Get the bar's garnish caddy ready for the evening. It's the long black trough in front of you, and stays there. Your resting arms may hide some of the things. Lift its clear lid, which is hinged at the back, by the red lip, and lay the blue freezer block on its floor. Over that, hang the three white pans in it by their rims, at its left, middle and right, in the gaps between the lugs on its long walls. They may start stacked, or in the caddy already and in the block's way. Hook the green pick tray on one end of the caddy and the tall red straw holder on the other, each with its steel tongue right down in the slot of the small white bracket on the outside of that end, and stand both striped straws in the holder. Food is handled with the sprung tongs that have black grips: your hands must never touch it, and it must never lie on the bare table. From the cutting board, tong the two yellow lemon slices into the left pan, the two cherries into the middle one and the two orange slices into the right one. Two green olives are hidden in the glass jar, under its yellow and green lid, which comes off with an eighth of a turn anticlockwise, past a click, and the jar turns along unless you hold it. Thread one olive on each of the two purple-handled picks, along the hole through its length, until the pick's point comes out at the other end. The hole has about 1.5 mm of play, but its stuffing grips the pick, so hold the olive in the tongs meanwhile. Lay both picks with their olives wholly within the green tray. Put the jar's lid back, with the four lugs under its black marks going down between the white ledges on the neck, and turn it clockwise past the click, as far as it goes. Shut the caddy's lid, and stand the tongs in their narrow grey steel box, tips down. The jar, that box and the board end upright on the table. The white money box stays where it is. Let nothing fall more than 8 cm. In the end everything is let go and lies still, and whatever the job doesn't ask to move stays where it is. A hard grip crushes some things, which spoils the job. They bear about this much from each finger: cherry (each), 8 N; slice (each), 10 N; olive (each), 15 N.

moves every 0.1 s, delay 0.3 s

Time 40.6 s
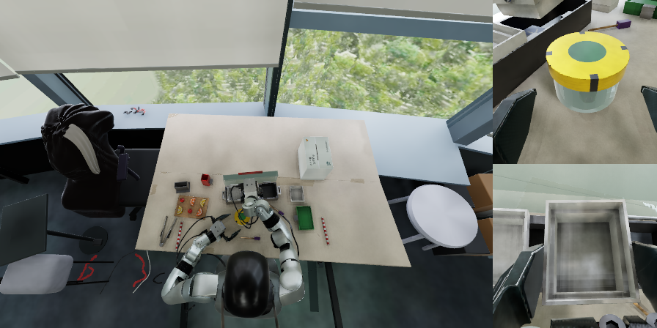C564 R503742331502573569599488510065e532719276 L484752297580525555557498418080e429729230

R501504500
R502508500499501500490
R502510500
R502512500
R500510501
R499508502
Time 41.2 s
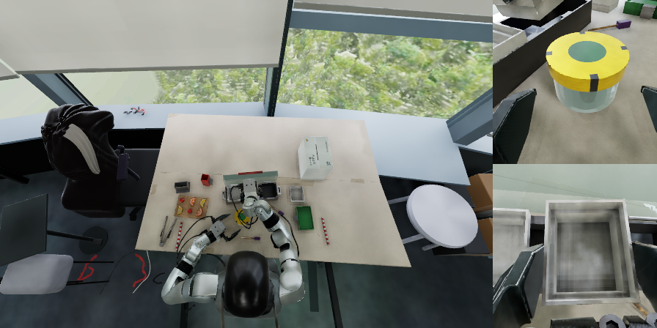C564 R503743331502572569599488510065e532719276 L484752297580525555557498418080e429729230

R498505502
R497502502
R497500502
R498501502501500502490
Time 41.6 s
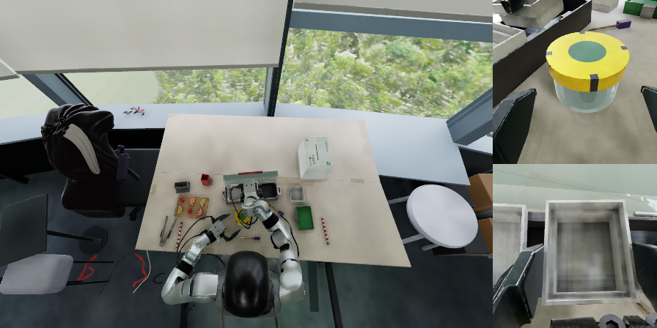C564 R503746332502573568599488510065e532720276 L484752297580525555557498418080e429729230

R500502501503500505490
R501503500505501507490
R502505499507501509490
R502505499507500510490
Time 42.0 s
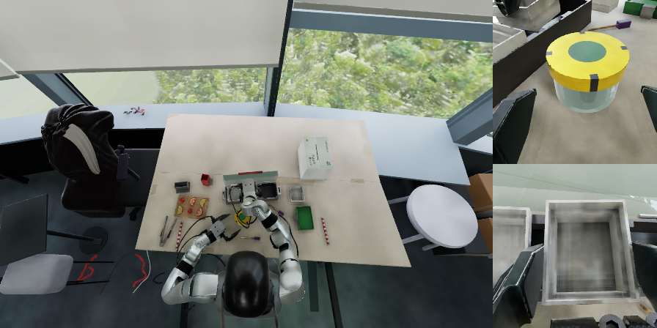C564 R502746332502573569599489509065e532720276 L484752297580525555557498418080e429729230

R502505500505500507490
R501503500503500504490
R501506500
R502508499
